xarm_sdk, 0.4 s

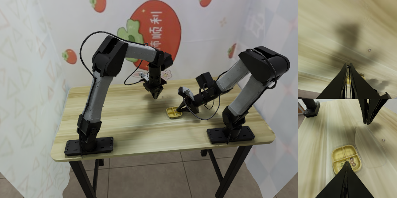R 168 -113 27, 10 79 -60, 98 -17 -6, 0. L 253 -1 53, 1 -3 -100, 51 -86 3, 8. Camera -529 105 724, 75 -7 -66, -10 -100 0
right.set_servo_cartesian([168.3, -112.9, 27.2, -174.7, -52.8, 76.0])
right.set_gripper_position(0)
left.set_servo_cartesian([252.6, -1.1, 53.0, 178.2, 0.5, 30.6])
left.set_gripper_position(73)

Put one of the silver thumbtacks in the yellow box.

right.set_servo_cartesian([167.9, -116.7, 21.4, -174.5, -51.3, 74.8])
left.set_servo_cartesian([195.3, -3.8, 63.4, 166.1, -1.9, 29.2])
left.set_gripper_position(0)
